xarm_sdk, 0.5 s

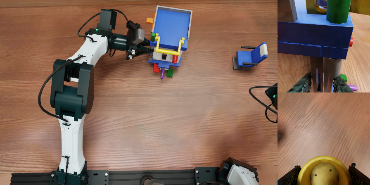R 226 -411 216, 30 -54 -79, -87 -50 1, 50. L 455 -11 134, -7 -97 -24, -100 7 -1, 22. Camera 18 46 899, 33 -1 -95, -3 -100 0
right.set_servo_cartesian([225.8, -411.1, 216.3, 178.9, -38.0, -59.4])
right.set_gripper_position(475)
left.set_servo_cartesian([455.5, -11.3, 134.1, -178.2, -76.1, -95.8])
left.set_gripper_position(204)

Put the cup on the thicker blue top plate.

right.set_servo_cartesian([281.8, -364.0, 264.9, 180.4, -39.0, -46.8])
right.set_gripper_position(410)
left.set_servo_cartesian([455.5, -11.3, 134.2, -178.2, -76.2, -95.8])
left.set_gripper_position(185)
